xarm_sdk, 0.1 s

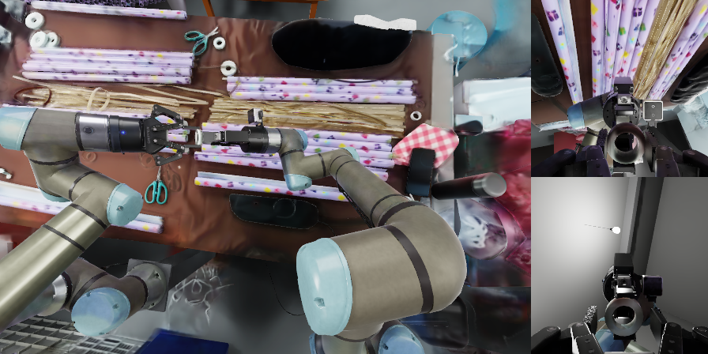R 471 147 296, -21 81 54, 12 57 -81, 58. L 468 164 306, 22 -81 -54, 97 11 22, 40. Camera 309 -55 820, 15 7 -99, 11 -99 -5
right.set_servo_cartesian([471.1, 147.2, 295.5, -56.1, -12.7, 6.5])
right.set_gripper_position(562)
left.set_servo_cartesian([467.8, 164.5, 305.8, 158.0, 54.1, 78.6])
left.set_gripper_position(390)

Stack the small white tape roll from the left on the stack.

right.set_servo_cartesian([471.1, 147.3, 295.3, -56.1, -12.8, 6.5])
right.set_gripper_position(174)
left.set_servo_cartesian([467.3, 162.3, 303.6, 158.2, 54.1, 78.7])
left.set_gripper_position(0)
